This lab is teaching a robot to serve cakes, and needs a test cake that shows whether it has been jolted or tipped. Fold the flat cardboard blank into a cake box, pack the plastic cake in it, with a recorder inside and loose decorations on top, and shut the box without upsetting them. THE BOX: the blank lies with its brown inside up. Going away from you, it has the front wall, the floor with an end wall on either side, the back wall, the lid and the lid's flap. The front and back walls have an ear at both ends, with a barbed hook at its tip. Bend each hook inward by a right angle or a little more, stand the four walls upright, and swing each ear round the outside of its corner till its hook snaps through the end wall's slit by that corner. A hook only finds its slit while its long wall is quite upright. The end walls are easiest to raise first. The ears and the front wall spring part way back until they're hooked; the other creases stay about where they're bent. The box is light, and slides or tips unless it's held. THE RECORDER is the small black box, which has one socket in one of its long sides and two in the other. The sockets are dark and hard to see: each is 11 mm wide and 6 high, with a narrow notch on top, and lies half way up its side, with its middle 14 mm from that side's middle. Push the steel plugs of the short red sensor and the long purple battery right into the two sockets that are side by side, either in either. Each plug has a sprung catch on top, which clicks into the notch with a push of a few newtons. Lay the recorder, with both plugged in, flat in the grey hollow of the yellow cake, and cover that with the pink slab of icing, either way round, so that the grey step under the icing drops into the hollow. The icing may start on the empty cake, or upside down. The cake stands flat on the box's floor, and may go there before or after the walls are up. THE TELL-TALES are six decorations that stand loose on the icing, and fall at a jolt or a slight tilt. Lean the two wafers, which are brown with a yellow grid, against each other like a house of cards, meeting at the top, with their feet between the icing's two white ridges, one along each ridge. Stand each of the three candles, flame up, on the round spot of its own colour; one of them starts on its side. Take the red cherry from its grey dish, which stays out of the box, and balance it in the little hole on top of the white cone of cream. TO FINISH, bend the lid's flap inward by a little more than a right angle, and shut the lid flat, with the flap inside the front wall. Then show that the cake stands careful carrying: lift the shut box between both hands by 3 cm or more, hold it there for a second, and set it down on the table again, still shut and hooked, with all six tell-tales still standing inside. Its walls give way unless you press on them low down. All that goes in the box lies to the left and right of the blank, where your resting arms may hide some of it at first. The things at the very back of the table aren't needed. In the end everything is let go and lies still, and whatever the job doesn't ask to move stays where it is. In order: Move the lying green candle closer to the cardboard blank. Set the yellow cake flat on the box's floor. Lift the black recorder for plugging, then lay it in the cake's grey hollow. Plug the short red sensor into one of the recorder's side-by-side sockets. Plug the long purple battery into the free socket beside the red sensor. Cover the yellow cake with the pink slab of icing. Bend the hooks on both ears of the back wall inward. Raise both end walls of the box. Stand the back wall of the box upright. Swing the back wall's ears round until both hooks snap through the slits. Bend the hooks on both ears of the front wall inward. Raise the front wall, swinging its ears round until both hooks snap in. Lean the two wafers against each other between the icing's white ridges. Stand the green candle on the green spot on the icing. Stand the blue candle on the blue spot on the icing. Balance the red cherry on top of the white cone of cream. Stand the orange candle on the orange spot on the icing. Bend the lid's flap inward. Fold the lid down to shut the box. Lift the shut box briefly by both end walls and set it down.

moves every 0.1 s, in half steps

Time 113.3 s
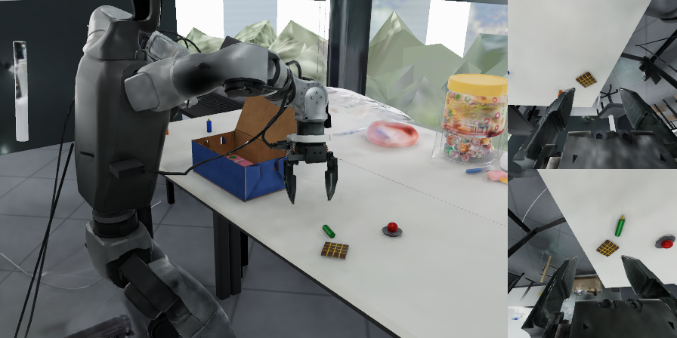C522 R531605460501597474597505522065e502541445 L442603587471595510441491419065e420537571

R561522442491596492500 L463530565519408501500
R549526446493580493500 L470532555516424501500
R541528450495568494500 L478530546513438499500
R526528469496542495500 L488528528509464497500
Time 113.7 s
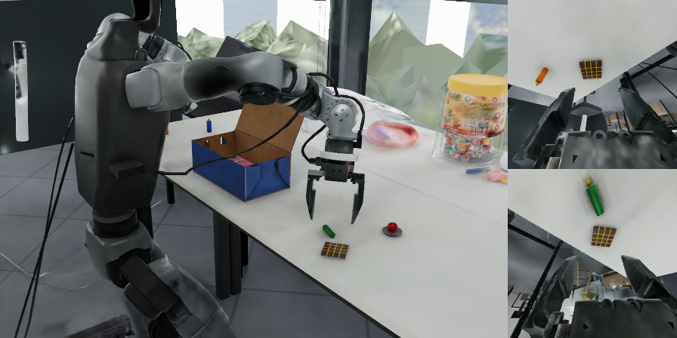C522 R539611452490595470597503477065e508545452 L436610596465593505481498402065e425542573

R517528482498522496500 L495528514505482496500
R508516491499508497500 L501516506502494497500
R506506495 L503506502
R505500496 L503500502
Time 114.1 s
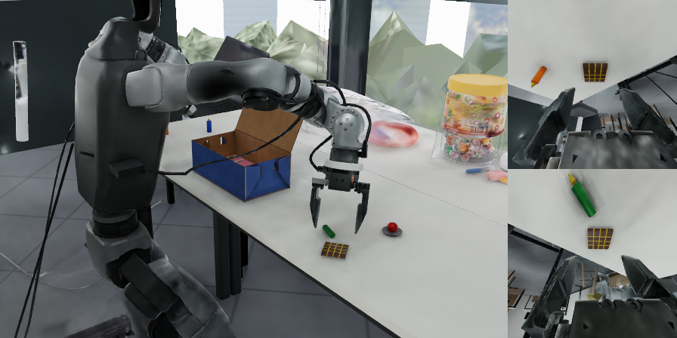C522 R540613451489595471596502471065e509548453 L436613597466594505486500401065e426544574

R503500495
R503500495
R503500495
R503500495
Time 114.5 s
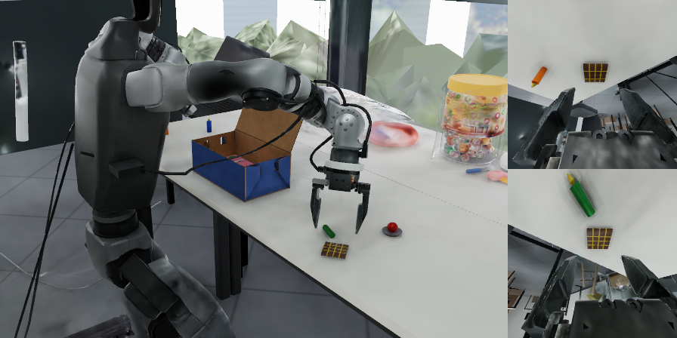C522 R540613451489595471596502471065e509548453 L436613597466594505486500401065e426544574

hold
hold
hold
hold
R499514497501502498500 L493512503
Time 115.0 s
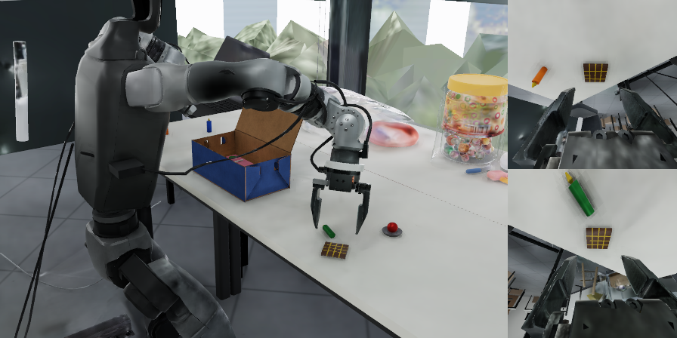C522 R540614450490595470596501471065e509548453 L436613597466594505486500401065e426544574

R499528494 L488526504
R499522497 L491522503
R502518501503502499500 L495520504
R502518501 L496520502
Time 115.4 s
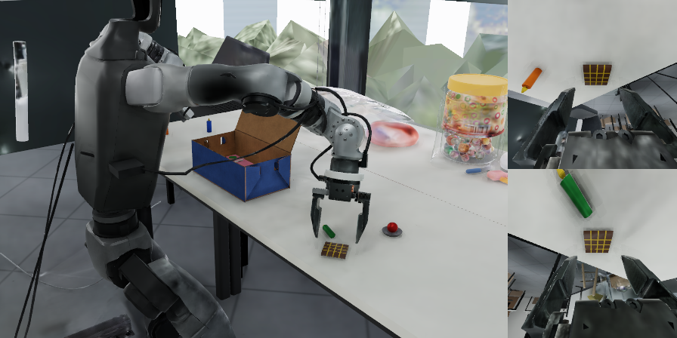C522 R540618449490595471595501470065e509550454 L433617598466594505486500401065e426546574

R498522499 L493522503
R500516500 L499516502499500497500
R500512500 L499514502
R500512500 L500514500
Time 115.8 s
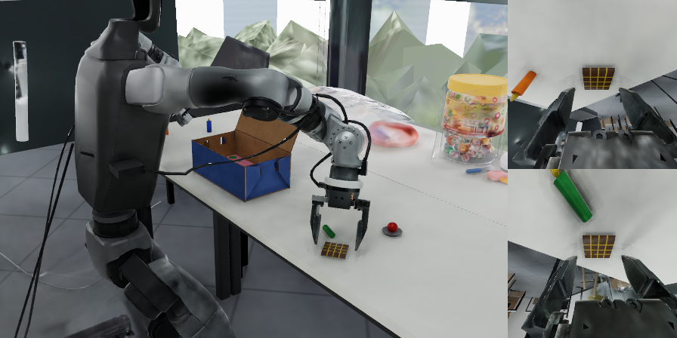C522 R540621449490595471595501469065e510552454 L433620598467594505486500401065e426548574

R500514500 L497516501
R500510500 L500510500
R500508500 L500508500
R498510499 L500510500
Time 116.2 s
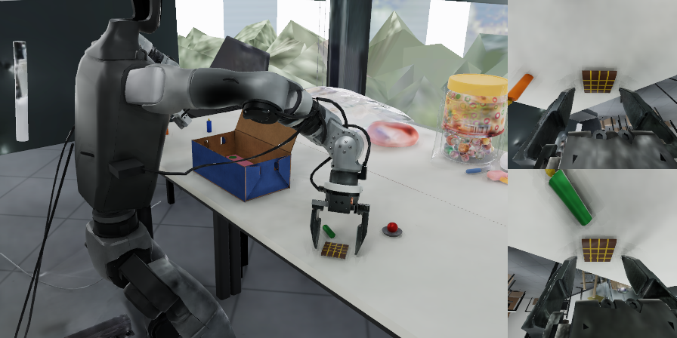C522 R540623449490595471595501469065e510553454 L432622598467594505486500401065e426549574

R498508499 L501508498
L501504498
hold
hold
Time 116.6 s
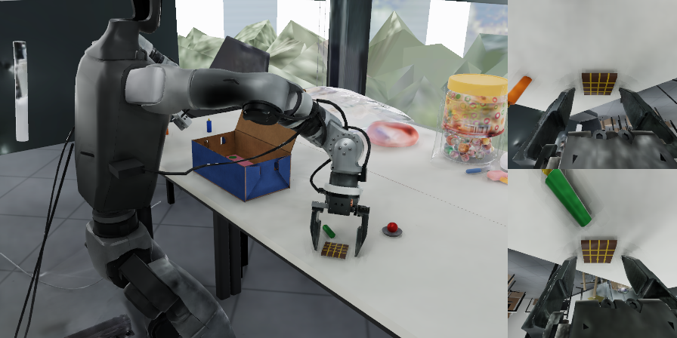C522 R540623449490595471595501469065e510554454 L432623598467594505486500401065e426549574

R499502502500502500465 L498500499500500500465
R499500502500502500465 L498500499500500500465
R497500501501502503479 L498500499500500500478
R497500501499500502489 L498500499500500500489
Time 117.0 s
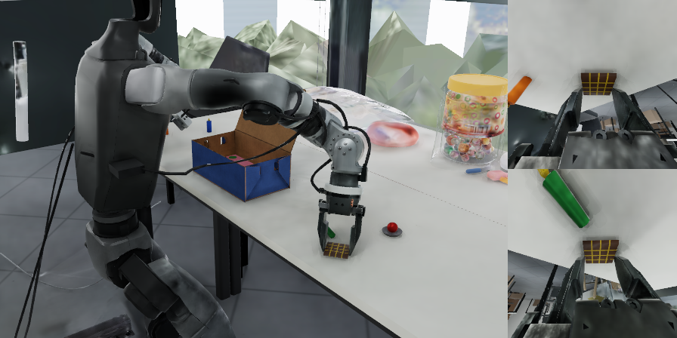C522 R540623449491595471595500469041e510554455 L432623598467594505486500401041e426549574

R498500499500500500489 L498500499500500500489
R498500499500500500489 L498500499500500500489
hold
hold
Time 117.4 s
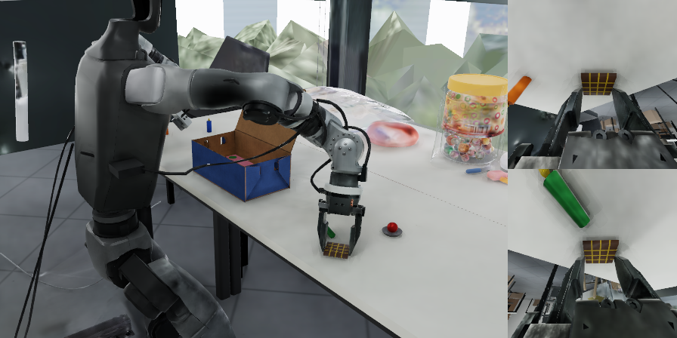C522 R540623449491595471595500469041e510553454 L432623598467594505486500401041e426549574

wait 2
R499484502 L500486500
R499470502 L500470500
R491444520506490502490 L516446484495508497490
R483428539512482503490 L529432471493518493490
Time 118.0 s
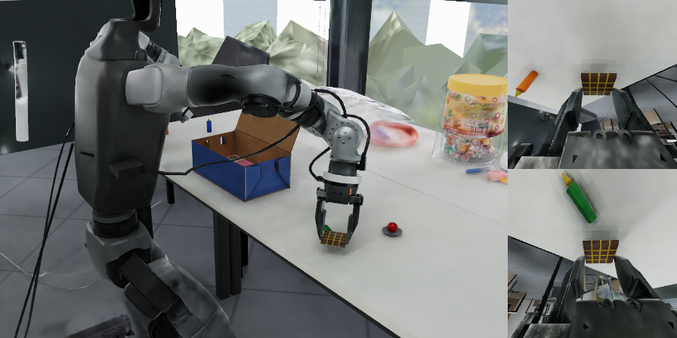C522 R539617452490596475595503470041e509549452 L435616596471596503485499401041e424545574

R464416570522470510490 L550420447484530484490
R451416593529462515490 L563416429477538480490
R444420607536456515490 L576420416474544475490
R441426615540454515490 L581428410473546472490
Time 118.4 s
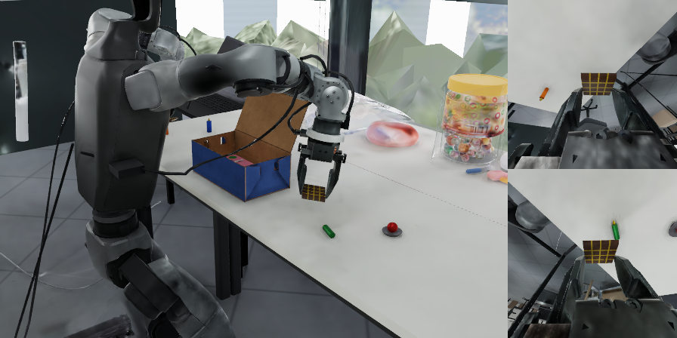C522 R530602468484598492599515492041e505541448 L447601584485599494464489407041e419538571

R438436627547454513490 L593438403470546465490
R435442637551454513490 L601444397467546460490
R431458644557456512490 L609460390463544455490
R433470648563458511490 L614472386462542450490
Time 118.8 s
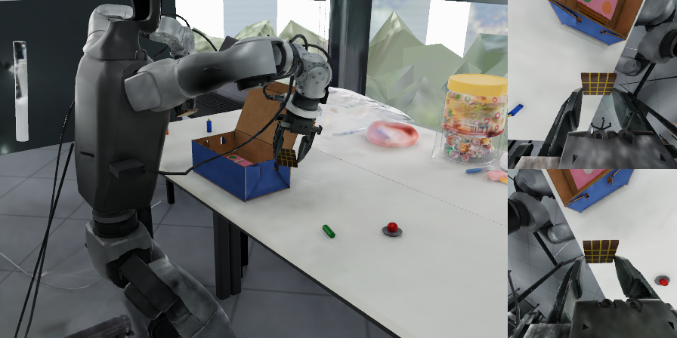C522 R519594490474595516595522522041e505539449 L463593567505597476439484422041e421536571

R431490651566460509490 L615492385462536445490
R430502653568464507490 L617504386463532444490e539534514
R433516648567470505490e527550531 L613520391466526443490e545548516
R436524643567474502490e528564536 L614524396468522440490
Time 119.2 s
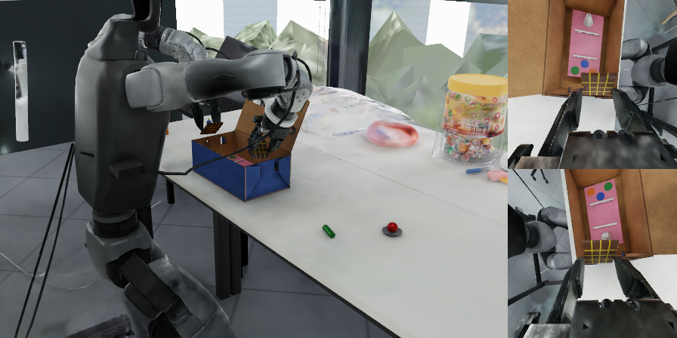C522 R505600513461583541586517548041e509545455 L480599548524585453422487438041e428543573

R453528623560482497490 L598528419477512445490
R467528606552488494490 L580534436482508456490
R489528565533494494490 L551530464490504472490
R504522537520498492490 L530524484498504482490
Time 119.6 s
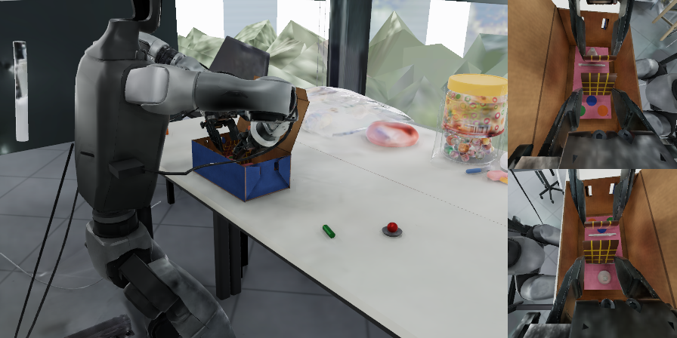C522 R498608527457571556582506556041e512556460 L491607538538573443419497442041e435551574

R510508517510500492490 L516510498501502488490
R507498512506500495490 L509500497500502493490
R505492511505500496490 L508492498
R503490509505498496490 L507492497
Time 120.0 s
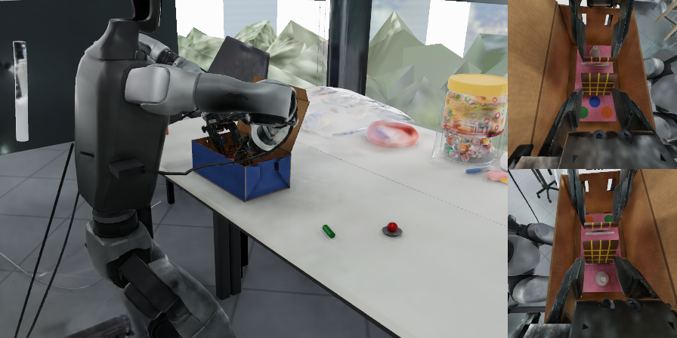C522 R499610528458570557583504556041e512557460 L492609538540572443419498442041e435553574

R503490509505498496490 L505492496
R503490509505498496490 L505492496
R503490509 L505494496
R503492507 L506494499
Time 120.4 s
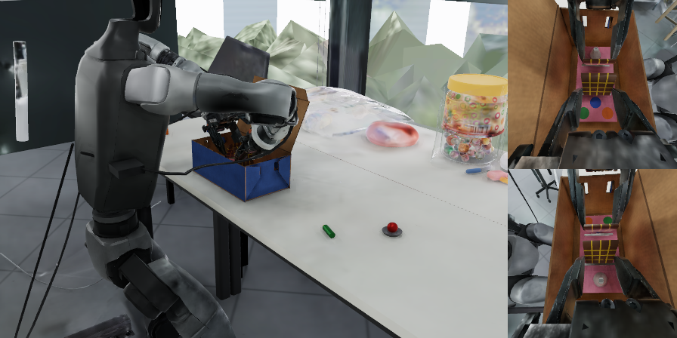C522 R499609528458570558582503557041e512557460 L492608538540571443419499442041e435553574

R502494504 L504496498
R501496503
hold
hold
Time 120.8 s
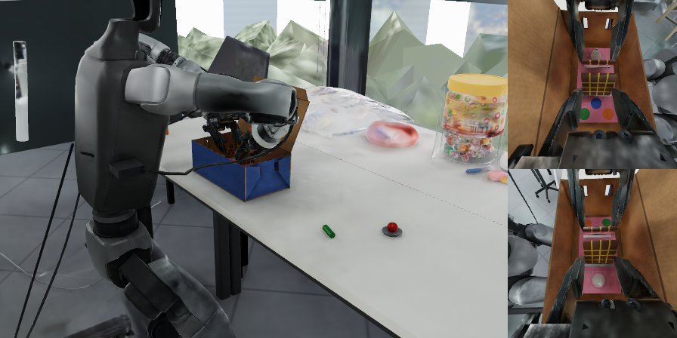C522 R499609529458570558582502557041e512557461 L493608538541571443419500442041e435553574

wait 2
R499506502 L502504497
R498512503 L503510495502500501490
R499512502 L502510497
R500512500499502502490 L501512498
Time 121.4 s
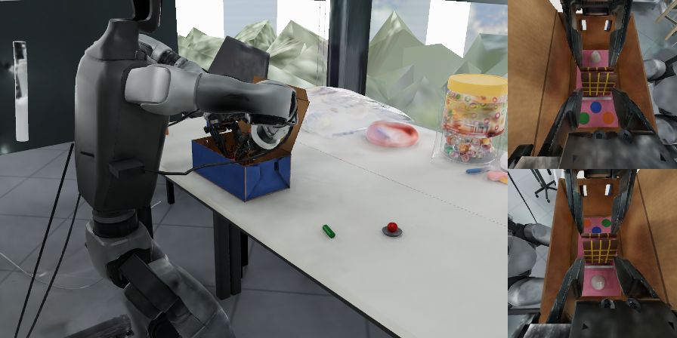C522 R499609530458570558582501557041e512558461 L493608536541571443418501443041e436553574

R498514499 L501516498
R498516499 L499516497
R497514498 L497514501
R497510498 L497512501502500504490
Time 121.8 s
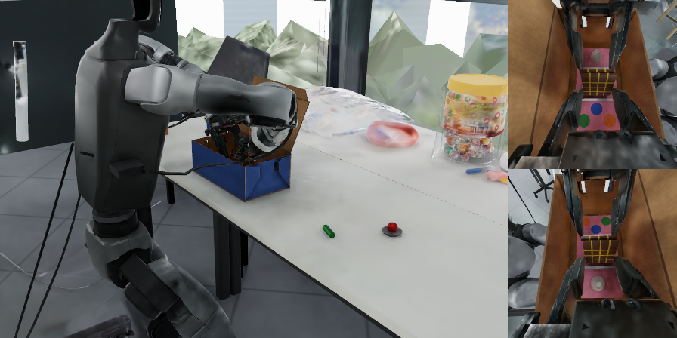C522 R499611530459570559583502556041e512559462 L494610536541571443418500442041e437554574

R497510498 L497512501
R497508498496500499490 L496510502505500506490
R498506496493500495490 L496506502508500506490
R497506493489500495490 L494506501510500507490
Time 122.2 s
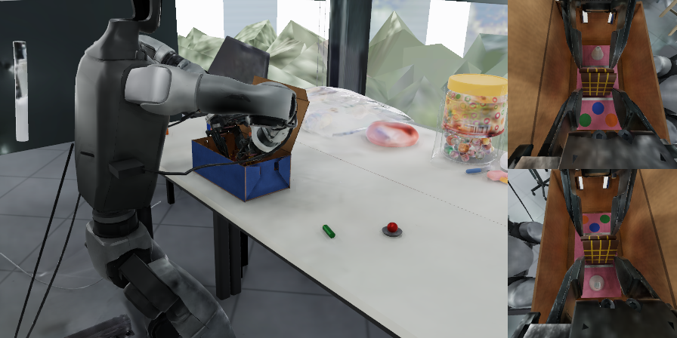C522 R500612530461572557583501556041e512558462 L494611536539574446418501443041e438554573

R495506494489500495490 L493506500509500508490
R496506495489500495490 L493506500509500508490
R495504494491500496490 L494504501509498508490
R495504494493500500490 L493504500503498507490
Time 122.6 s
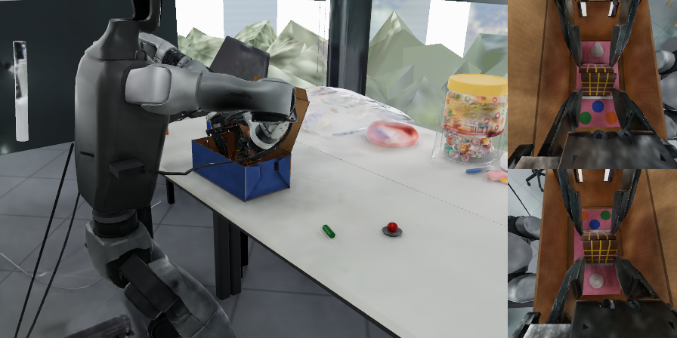C522 R500612530464576554583500556041e512557464 L494611536537579450418502443041e440552573

R493504495 L494504498
R495504497 L496504499
R495502497 L496504499
R497502498499500502514 L496504499498500503514
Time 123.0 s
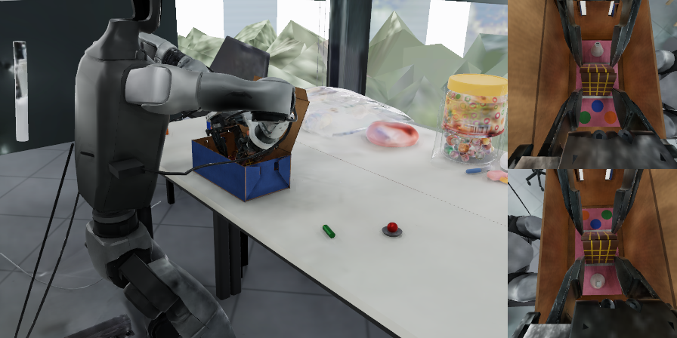C522 R500612529464577553583501556043e512557464 L494611536536579450418502443043e440552573

R497502498499500502513 L496502499499500502513
R497502498499500502509 L498502499499500502509
hold
hold
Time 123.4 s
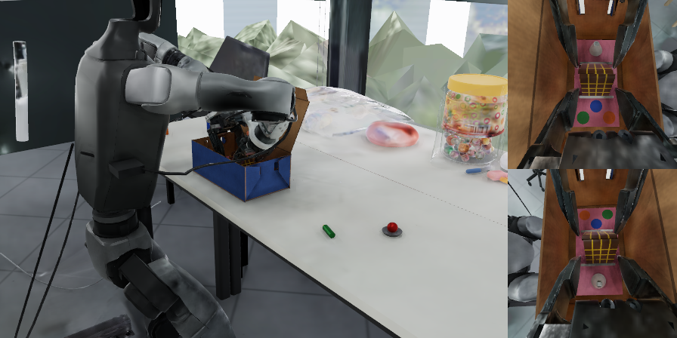C522 R499612529463577553583502556053e512557464 L493612536535579450418501443052e440552573

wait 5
R500492500 L500490500
R500486500 L499480502
R503474499 L495458507
R504464498 L492442512
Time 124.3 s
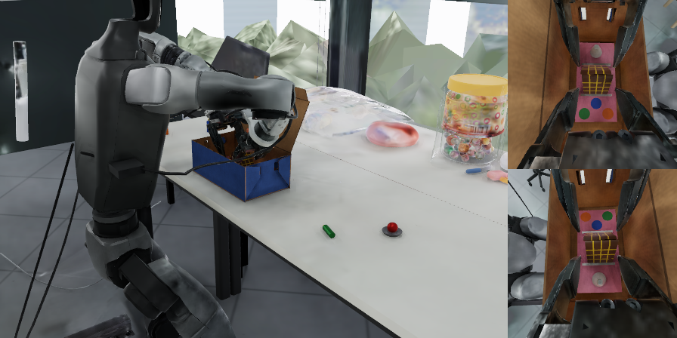C522 R499610529463577552583502556053e512555463 L493607537536579450418501442052e439549573

R510452490499500497500 L487426537512500508485
R512444482497500498500 L481420560522500517485
R526444462481504492482 L472424595528488526492
R536448444466506486482 L465434622532474531500
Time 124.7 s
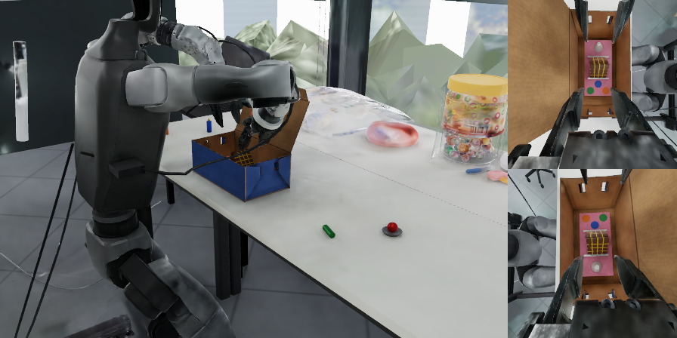C522 R503600525467581548584501555041e511548460 L490592548528587460419499441039e435540572

R550460423451510479490 L462448644529456532500
R559474407441514477500 L462458651526442530500
R569488395435516471500 L462478658518422524500
R573494393434518469500 L464490659512410518500
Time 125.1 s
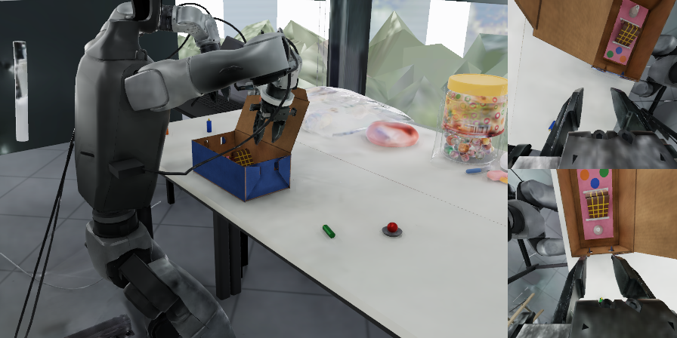C522 R512594509482597519587507549036e509539461 L484585573523595481445496416039e432535571

R576506392432518468500 L463506654506398509500
R578512393432518468500 L465518648504390501500
R579524394435518468500e504500522 L467530630503388492500e501540513
R579530394438516467500e509510526 L473534617503388485500e503546514
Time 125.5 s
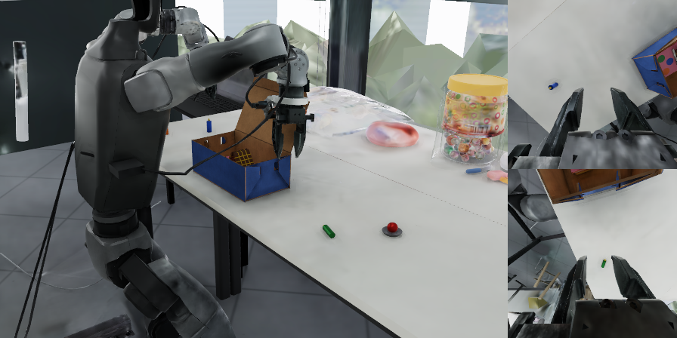C522 R523596492499598480591509539036e509536465 L477591597528596501508498400039e432540572

R578540400440514467500 L480534605509390480500
R575544401440514467500 L485532601514390476500
R569548409447514468500 L486538585515398474500
R565546419451512469500 L490540578519402476500
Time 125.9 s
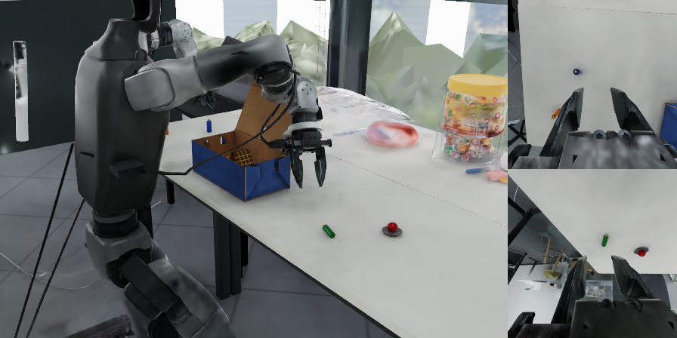C522 R533606476510585448595508530036e511542471 L472602614527592529567503426039e431550574

R554542438464508475500 L498530564520418477500
R544536453473506479500 L501524556519428479500
R532524471484504484500 L503520538515456486500
R525518485492502487500 L510516524510480490500
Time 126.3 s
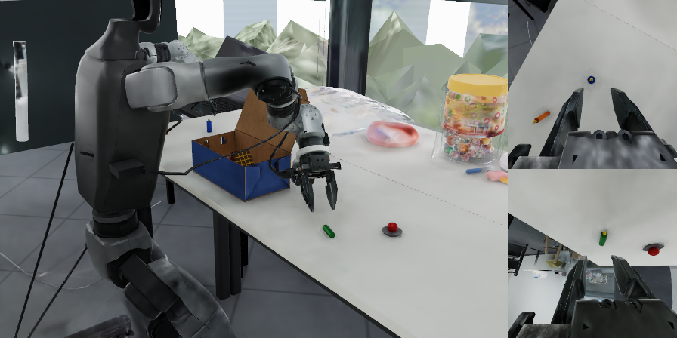C522 R537613470514576436596505526036e512550475 L472609622521586546590501456039e430559574

R520506492497500491500 L505502518505492496500
R516498494497500493500 L497502512
R515494496497498493500 L493498510
R513494495497498493500 L492498504
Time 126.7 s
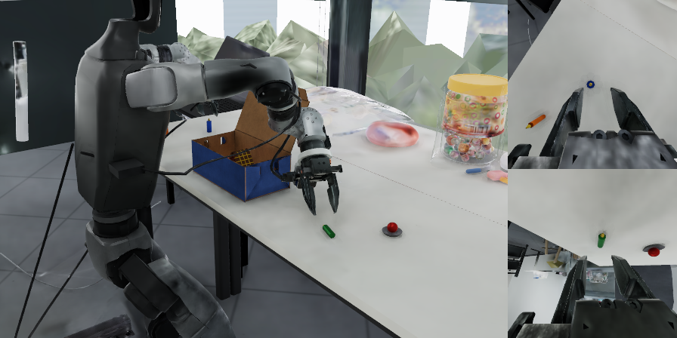C522 R538614469514575436597503526036e512551476 L473610623522586547591500458039e431560574

R513494495497498493500 L495496504
R512494493496498495500 L496496502
R509496494 L494496505
R507496497 L495498504
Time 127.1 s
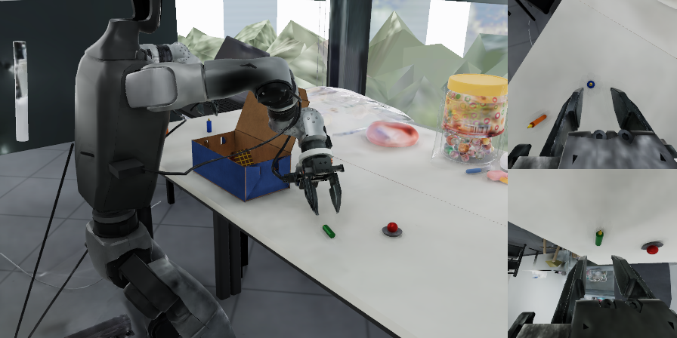C522 R539614469517574435596502527036e512552476 L473609623521586547591501458039e431560574

R504498501 L496498502
hold
hold
hold
